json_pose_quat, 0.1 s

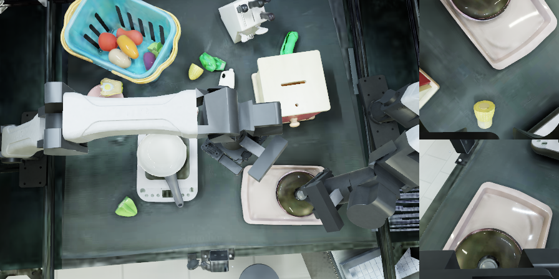R -187 -226 38, -21 62 -76, 94 33 0, 22. L -34 -37 78, -21 -20 -96, -72 70 1, 65. Camera -114 4 721, 13 -1 -99, -11 -99 -1
{"right": {"position": [-0.187, -0.226, 0.038], "rotation": [0.283, -0.542, -0.765, -0.202], "gripper": 0.022}, "left": {"position": [-0.034, -0.037, 0.078], "rotation": [0.137, 0.385, -0.911, 0.051], "gripper": 0.065}}

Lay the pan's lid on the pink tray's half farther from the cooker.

{"right": {"position": [-0.190, -0.220, 0.037], "rotation": [0.288, -0.550, -0.755, -0.210], "gripper": 0.000}, "left": {"position": [-0.029, -0.042, 0.082], "rotation": [0.135, 0.395, -0.907, 0.061]}}
